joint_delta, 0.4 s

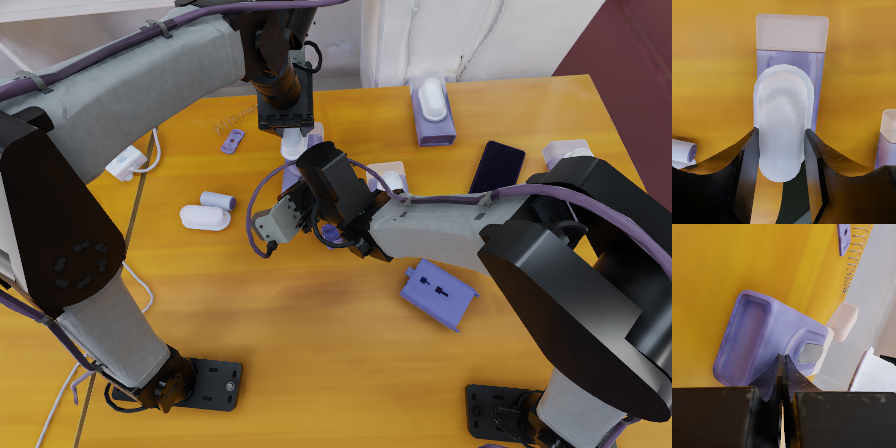R joints 49 117 62 20 -6 -84, 360 113 49, 46 68 -57, 45 38 81, 0. L joints -22 113 97 -49 -12 -24, 422 129 121, 45 5 -89, 9 -100 -1, 35. Camera 54 -1 569, 39 8 -92, 8 -100 -5

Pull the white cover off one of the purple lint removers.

R500484540453500503500 L614369438450545601483
